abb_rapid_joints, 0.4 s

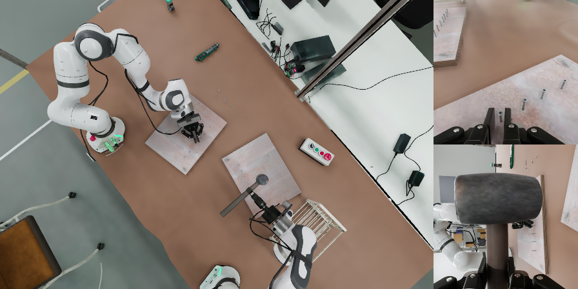R joints -35 -1 46 -147 89 107 -56, 385 -199 252, -6 96 -26, 4 -26 -97, 27. L joints 37 51 -61 -141 -39 158 135, 342 172 37, -28 -79 -54, -94 33 1, 15. Camera 325 -31 1357, 7 9 -99, 78 -62 0
T_ROB_R: MoveAbsJ [-34.9,-0.8,46.3,-147.1,88.9,107.1,-56.5], vmax, fine, tool0;
T_ROB_R: g_MoveTo 26.7;
T_ROB_L: MoveAbsJ [37.4,51.1,-60.5,-140.7,-39.4,157.8,134.8], vmax, fine, tool0;
T_ROB_L: g_MoveTo 15.1;

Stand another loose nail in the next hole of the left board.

T_ROB_R: g_MoveTo 0.0;
T_ROB_L: MoveAbsJ [38.4,43.8,-63.3,-140.7,-42.6,154.0,122.0], vmax, fine, tool0;
T_ROB_L: g_MoveTo 15.5;
